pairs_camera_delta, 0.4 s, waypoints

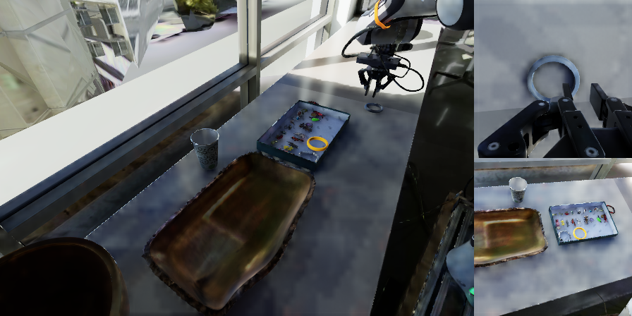R 549 -266 1042, 7 76 65, -75 -39 53, 26. Camera 574, -4 -75 -66

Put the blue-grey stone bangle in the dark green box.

position x=+5 y=+37 z=+41 rotation rx=+0.5 ry=-0.8 rz=+0.9 grip=-1
